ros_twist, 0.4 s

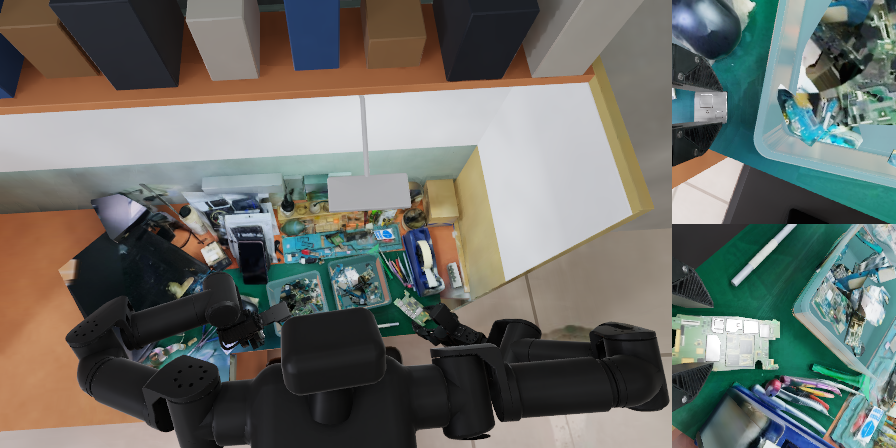R 190 -277 27, 41 40 -82, 71 -71 2, 51. L 168 223 25, 0 0 -100, -93 -36 0, 30. Camera 52 -16 1270, 34 -1 -94, -6 -100 -1

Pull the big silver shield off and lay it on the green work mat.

right_twist: {linear: {x: 0.001, y: 0.000, z: -0.024}, angular: {x: 0.00, y: 0.00, z: 0.00}}
right_gripper: {position: 0.044}
left_twist: {linear: {x: -0.002, y: 0.000, z: -0.024}, angular: {x: 0.00, y: 0.00, z: 0.00}}
left_gripper: {position: 0.000}
